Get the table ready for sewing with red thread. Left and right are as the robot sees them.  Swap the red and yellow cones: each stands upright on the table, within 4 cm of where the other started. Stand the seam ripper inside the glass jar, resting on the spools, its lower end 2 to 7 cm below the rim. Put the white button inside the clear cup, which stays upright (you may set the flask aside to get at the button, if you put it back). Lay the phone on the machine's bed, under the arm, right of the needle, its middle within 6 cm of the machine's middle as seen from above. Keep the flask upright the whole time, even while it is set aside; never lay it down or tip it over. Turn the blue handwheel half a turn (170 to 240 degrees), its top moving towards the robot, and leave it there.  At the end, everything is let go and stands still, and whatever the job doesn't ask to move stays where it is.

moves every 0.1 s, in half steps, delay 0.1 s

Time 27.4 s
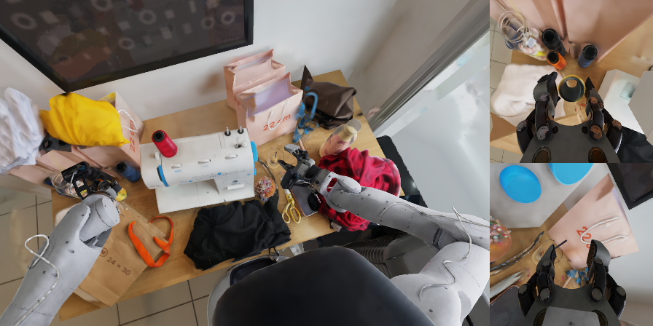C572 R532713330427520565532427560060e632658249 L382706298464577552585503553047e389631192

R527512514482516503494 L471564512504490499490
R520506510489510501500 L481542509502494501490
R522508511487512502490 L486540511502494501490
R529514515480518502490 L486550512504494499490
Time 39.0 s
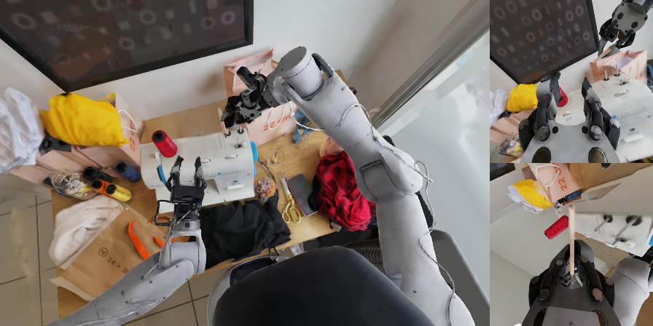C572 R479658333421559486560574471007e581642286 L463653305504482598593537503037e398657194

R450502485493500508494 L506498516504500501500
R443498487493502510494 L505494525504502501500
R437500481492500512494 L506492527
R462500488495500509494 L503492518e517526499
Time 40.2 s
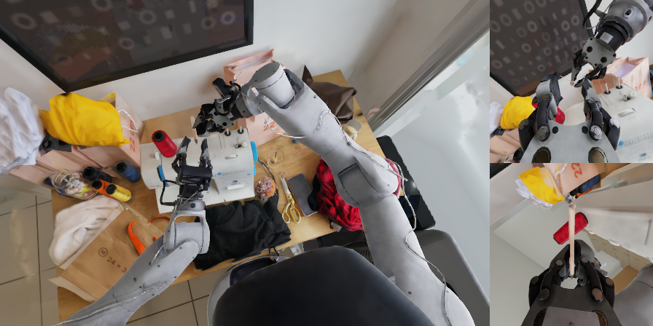C572 R461659328414548483551578462007e571646285 L466649316507478597592539502037e407669198

R502500507 L500500513
R502496507 L500498513
R499496502 L500498508502500501463
L499500504502500501463e507508498
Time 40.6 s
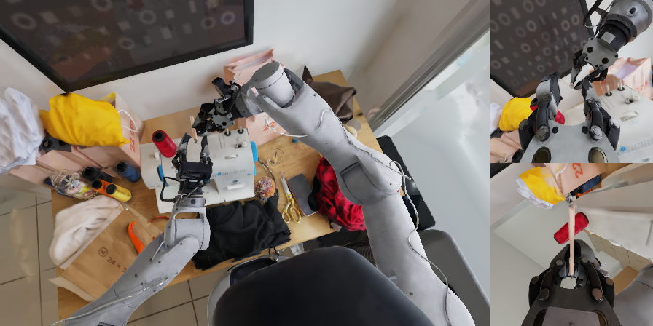C572 R461659328414548483551578463007e572644286 L466649319507478597592539503030e408670199

L499502502500500500477
L500502500498500499492
L500502500498500499492
L500500500500500500492
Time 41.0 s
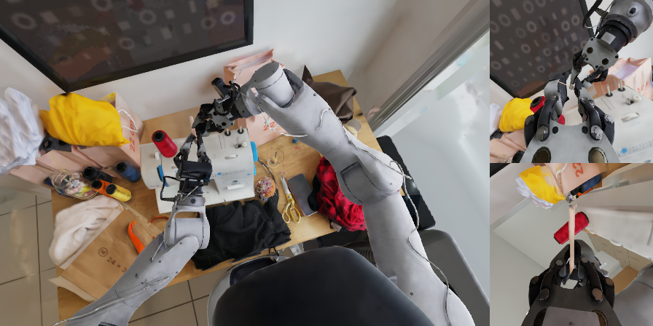C572 R461659328414548483551578463007e572644286 L466649319507478597592539502009e408670199

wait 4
R500500500499500502520
R500500500499500502520
R501500498500500500516
hold
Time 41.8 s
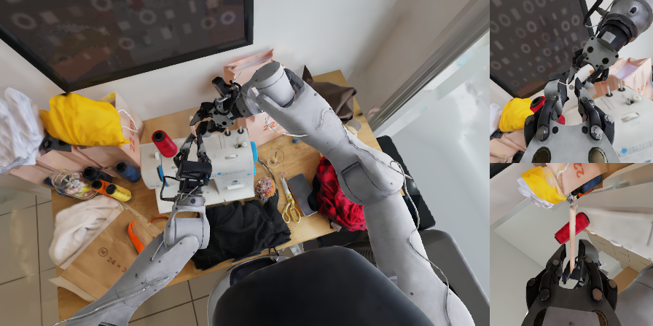C572 R461658329413548484550579464024e572644286 L466649319507478597592539502009e408670199

R499502496
hold
hold
R520488502
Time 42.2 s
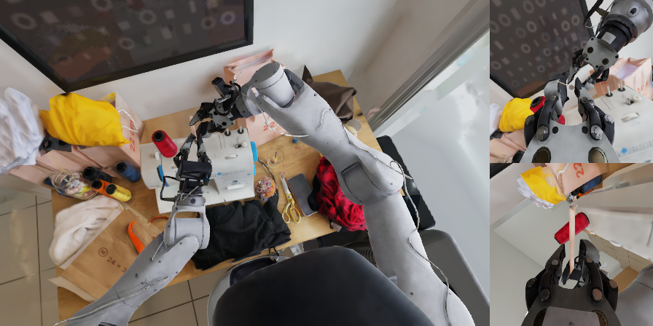C572 R461659328414548484550579464025e573643286 L466649319507478597592539502009e408670199

R540478506
R561474514501500496500
R569474514505500491500
R574476516508500488500
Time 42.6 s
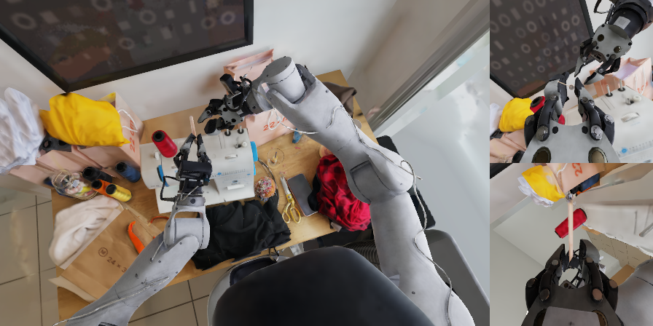C572 R471654330415550483552578464025e579641286 L466649319507478597592539502009e408670199

R547486510504500493500e541462502
R549496511505502489500e542458500 L489492503498498499492
R566506511512500481500 L479484506497498497492
R579498514512500481500 L473474506497498497492e495496496
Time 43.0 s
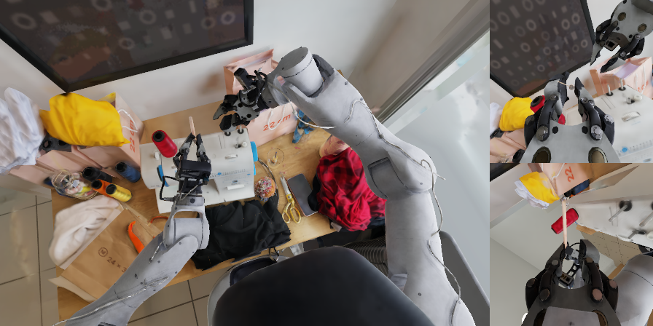C572 R480653331418556484557575467025e586635287 L465649319506480598592539502009e408670199

R555498510508500488500 L480480504e499500496
R554504508508500488500 L467476505497496495492
R565510507509500484500e541462489 L452470508493494494492
R576510510510500482500e548456487 L440456511493494494492
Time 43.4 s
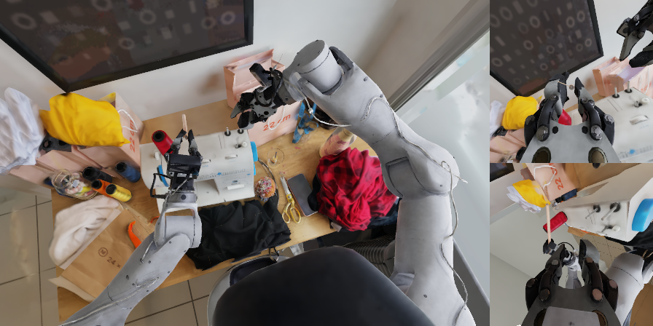C572 R492654332424564487565571472025e594630285 L459645321504483598593536503009e407669198

R555504510508500486500 L458466506497496497492
R554506508508500488505 L454474501497496495492
R563510504508500486505 L442480499492494493492
R576512510509500484500 L427472499492492493492
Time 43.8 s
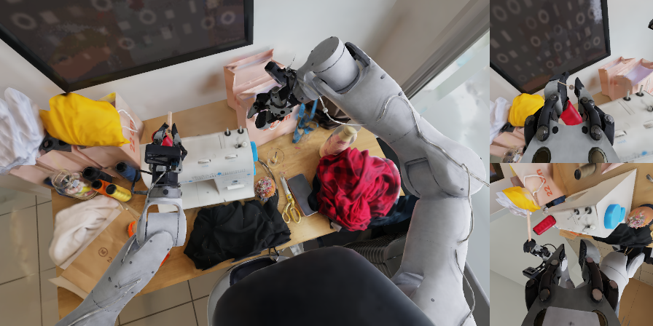C572 R504656333432572491572565476028e601624283 L450640322500488599594533504009e403665196

R552506507507500490500e527468485 L452476498495496496492
R552506507508500488514e527468485 L450486491495496496492
R567512508509498484514 L441496487492494493492
R575510508511500484509 L427496484490492493492
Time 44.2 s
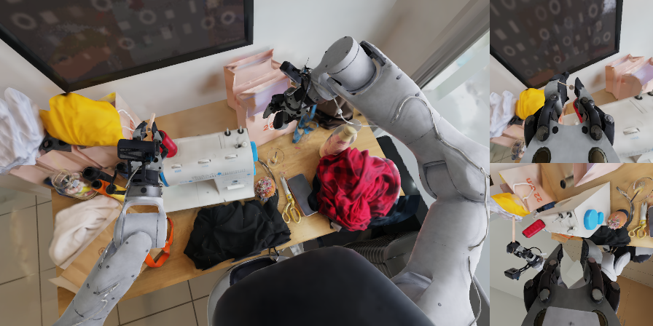C572 R516659334439579494578559479038e607620280 L438637321497493600596529505009e399661192

R551508505507500490500 L452496487493496496492
R551506505507498490514 L450498485495494496492
R563512506508498486514 L444508479492494493492e490486464
R577512509509500484509e530474476 L432508477490494493492
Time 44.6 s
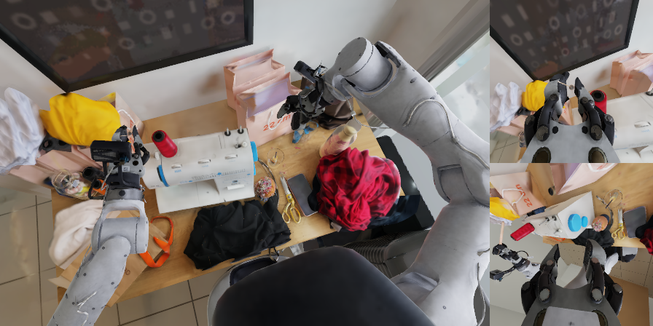C572 R528661335447585498584552482051e612617277 L427637318493500600596525507009e396656186

R551506505507500490500e520474481 L453506484493496496492
R553506505508500488514 L451506483493494496492
R563510506508498486514 L442514478489494495492
R575514508509498484509 L430512475489494495492
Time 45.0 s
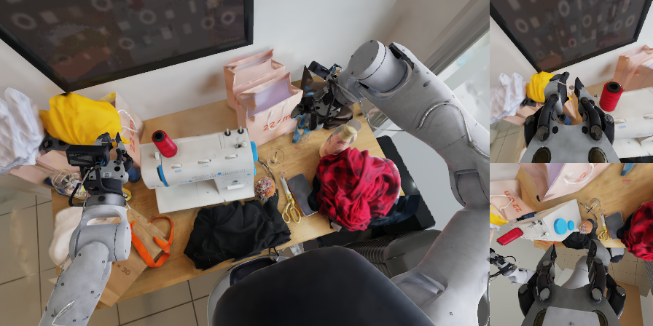C572 R540663336455589502588545485065e617614273 L417640314490507599597522509009e394652179

R551508505507500490500 L451508483493496496492
R551506503507500490511 L451510483493494496492
R563510504508498486511 L444516479492494493492
R575514508509498484507 L430518475489492495492e496474463
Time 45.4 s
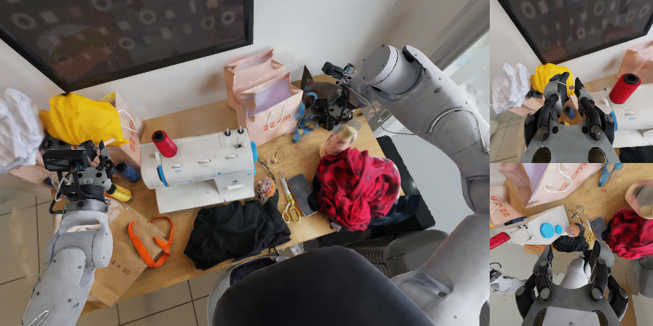C572 R552666337464593507592537488076e621613270 L406642310487513598598518510009e392647173

R549508504505500489500e513484483 L451514483492494498492e499486477
R549510504505500489500e514484481 L451514483493496496492
R563512506509498484500 L443520481492496493492
R575514508512498483500 L428522476489492495492
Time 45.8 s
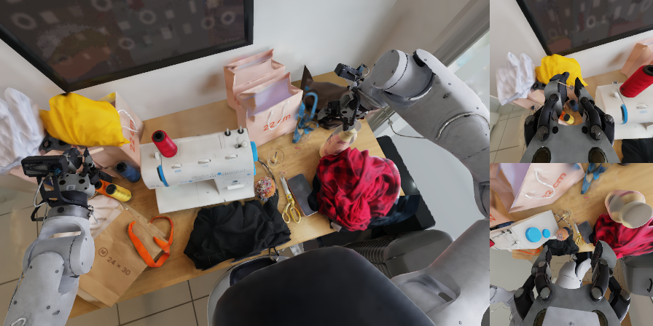C572 R566669339475596512596527490080e625611266 L394646306484521597598515513009e392642167

R549508504507498490500 L453516484493494496492
R549512504506500487500 L450516485493494496492
R561518506510498482500 L442522485490494493492
R572522505510498480500 L426524482490492493492
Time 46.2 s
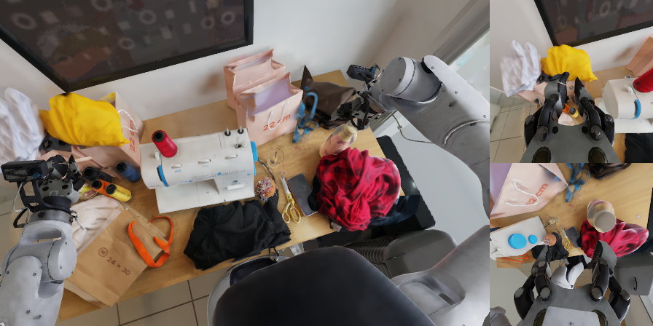C572 R576672340483597517598518492080e628612263 L385649303482526595598512515009e392639164

R543512503505498489500 L453514488495496496492e504510495
R530512503505498491500 L453516490493494496492e502510499
R531518507508498486500 L442522491492494493492
R538524507509498484500e505494489 L426524488492492491492
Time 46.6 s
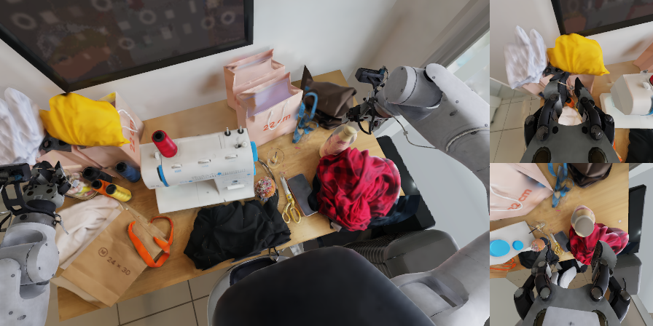C572 R585675341493597521599509494080e630613260 L375653300480533592598510517009e392640163

R522514503505500491500e502490492 L452516492495496494492
R513512504504500495500 L453516496495496496492
R506516508504498495500 L442524497492494493492
R508524507 L428528495492492493492
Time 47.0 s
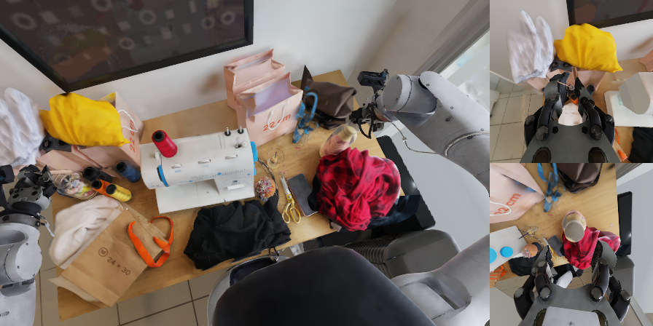C572 R589679342499597526600502494080e631612259 L362659299479539589598506521009e392639164

R507518504 L455514497495496496492
R503508503 L456518501495494496492
L444526504493494494492
L434534505494492492492
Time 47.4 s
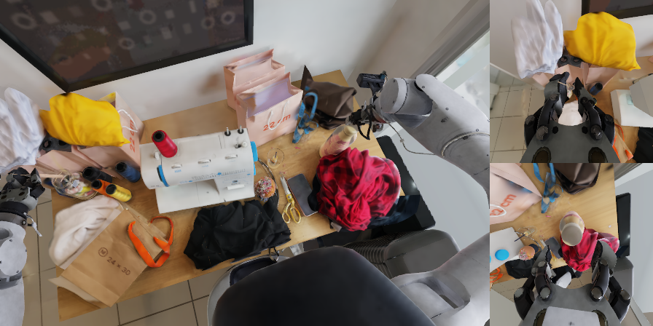C572 R590681342500597525600501494080e631613260 L353663298477544587597504523009e391639168

L457516506497494495492
L469518512499496496492
L473522515499496496492
L471528514497496495492
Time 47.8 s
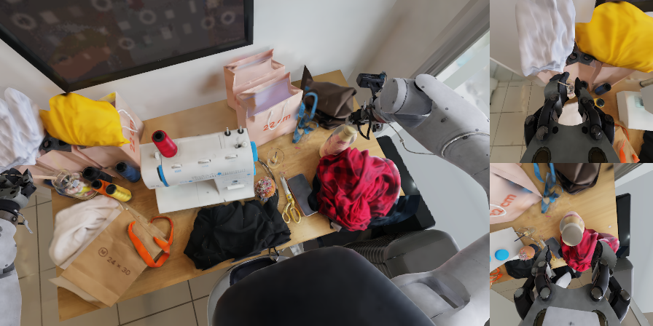C572 R590681343500597525600501494080e631613260 L344668300476547585596502527009e391644173

L478518512499496498492
Re498488499 L480512511
Re498488499 L489508507
R502494501 L494508505
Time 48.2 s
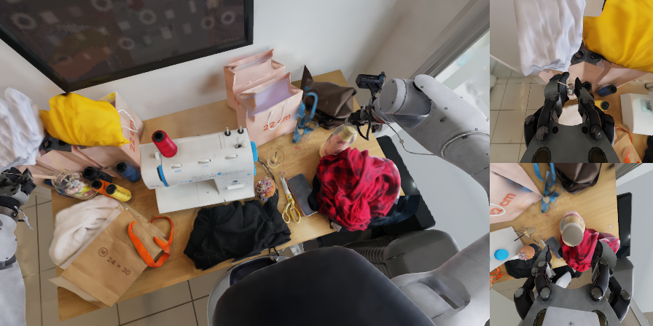C572 R590682342500597525600501494080e631612260 L340673301475548584596500529009e392647178

R500496500 L495510503
L497514503
L497512503501498498492
L496510505
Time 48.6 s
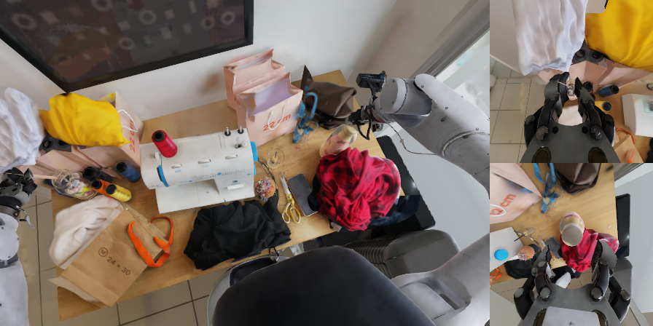C572 R590681343500597525600501495080e631611260 L339675302475548584596500529009e392648179

L494510505
L497506503
hold
hold
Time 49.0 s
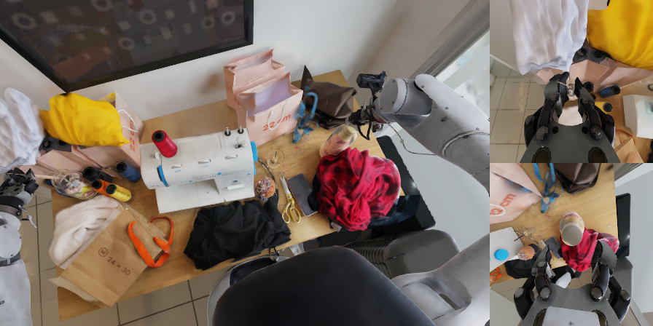C572 R590681342500597525600501494080e631611259 L339677302474549584596500529009e393649180

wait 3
R518498495500504500500 L501524498
R539496489498506501500 L501548496499502498492
R560500482495510503500 L503572490
R570504482494512505500 L501572490
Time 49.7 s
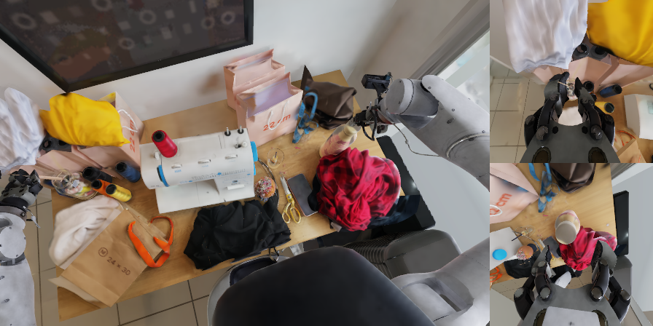C572 R596681340501597524600502491080e633613256 L339684302476548584596499529009e394651180

R568504481494512505500 L503570490
R567516485494512505500 L503554490
R566526489494512505500 L502540492
R569534487493512502500 L502532494
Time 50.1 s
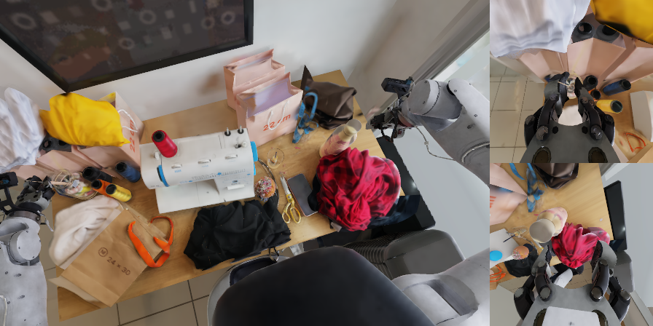C572 R608683338500598521599504484080e637617252 L339693301476549584596499529009e395654180

R564540490493512502493 L501522496
R558548495493514502493 L501512498
R558556495493514502495 L501504498
R554560495493512502481 L501502498500500500514
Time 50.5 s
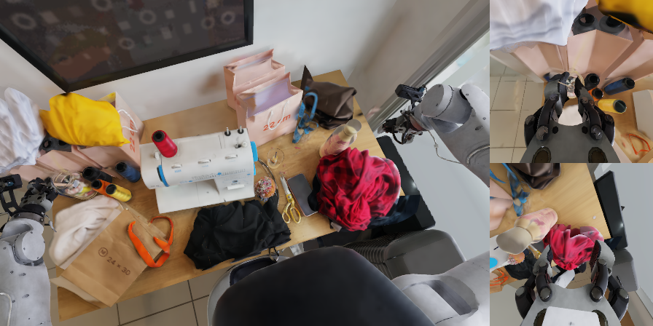C572 R620691337499599517597505476074e639620250 L339696301476549584596499529009e395655181

R551562497492512500482 L501502498500500500514
R549564496492512500488 L500502500500500500511
R546564499492510500480
R545566497492512498481
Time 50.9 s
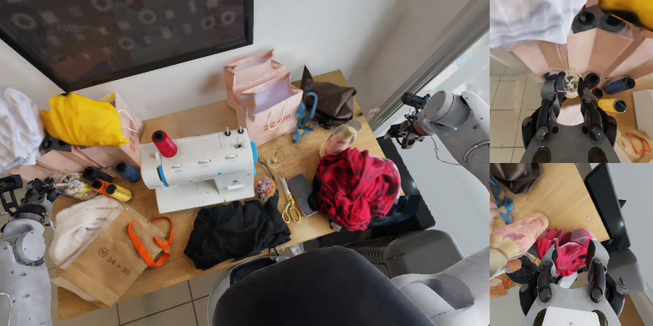C572 R629702337499599513594505468053e637621253 L339697300476549584596499529021e396655180

R543568496492512498488
R539570495492510500487
R538572493492512498489
R533570493492512498493
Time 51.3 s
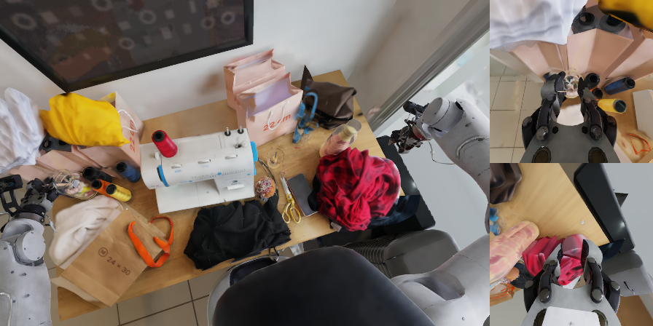C572 R638717337499600509591504458029e633624259 L339697300476549584596499529021e396655181

R527572487492510498500
R523574486492510498500
R518572482492510500500
R512546489494506498500e488532511
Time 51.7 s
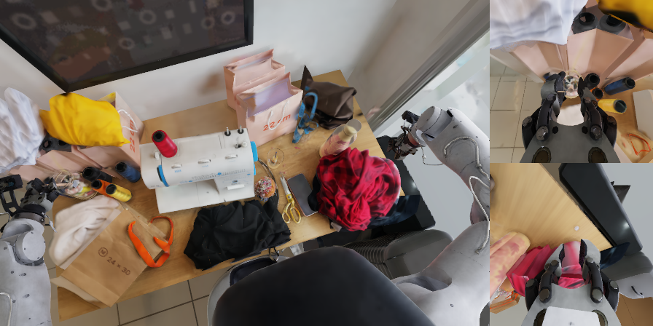C572 R642729335499600505588503452028e630628264 L339697300476549584596499529021e396655181

R506538487497506497500e495528503
R498540485496508501500
R504542478494508498500
R502534488496506499500
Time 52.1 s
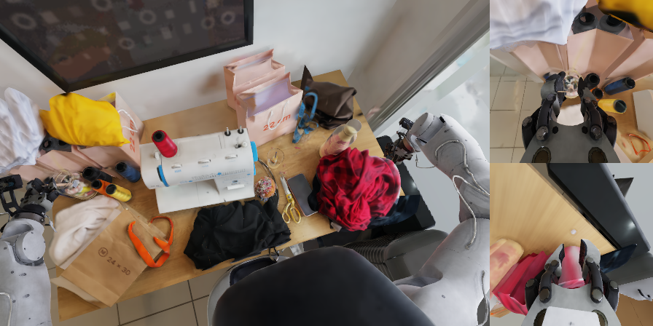C572 R643737333500600502585501448028e628633265 L339697300476549584596499529021e396655181

R498526491
R502516492
R499514496
R499514498
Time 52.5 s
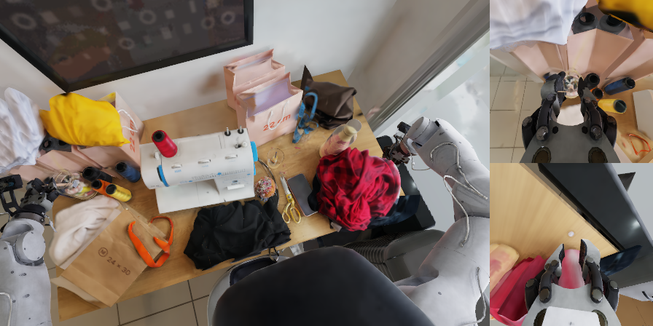C572 R643742331500600501584500446028e627636266 L339697300476549584596499529021e396655181

R499516498498502499500
R499514498
R499514498
R499514498
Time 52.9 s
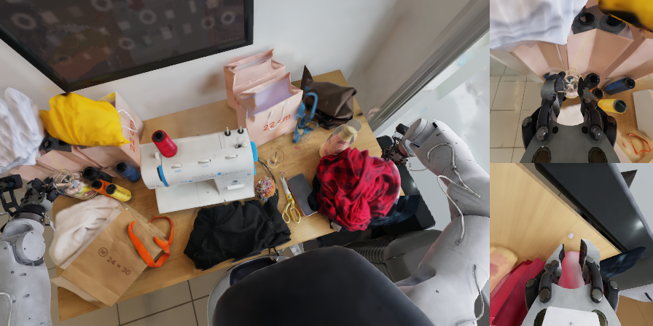C572 R643744331501600501583500445028e626637267 L339697300476549584596499529021e396655181

R498510499
R498504499
hold
hold
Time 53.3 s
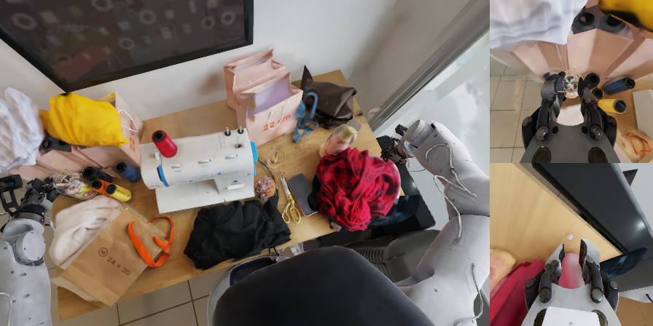C572 R643745330501600500583500445028e625638267 L339697300476549584596499529021e396655181

R498506501
R498512501
R498512501
R498512499
R496512501
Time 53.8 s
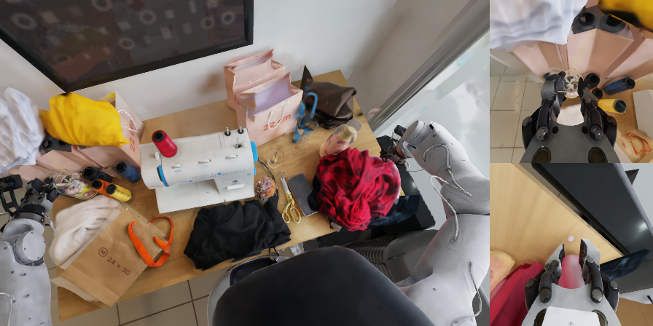C572 R643747330501600500583500445028e624639268 L339697300476549584596499529021e396655181

R496512501
R496512501
R498514501499498502500
R498510499
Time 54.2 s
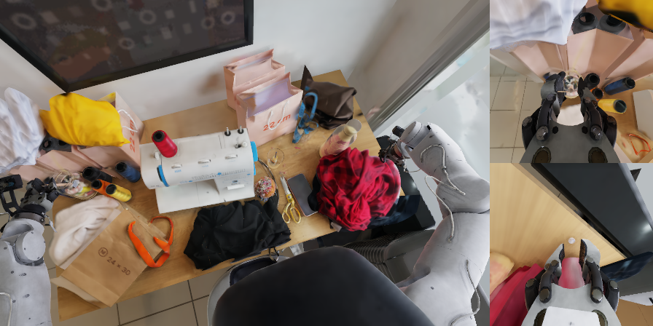C572 R642749331500600501584500445028e623641269 L339697300476549584596499529021e396655181

R499512498
R498514499
R498512499
R499508498
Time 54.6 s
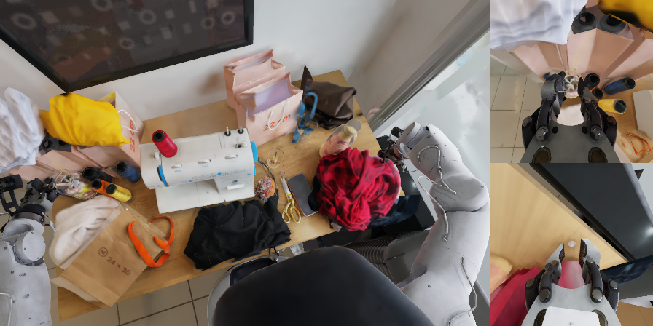C572 R643751331500600501584500445028e621643269 L339697300476549584596499529021e396655181

R497508497
R498508499
R498508499
R498508499
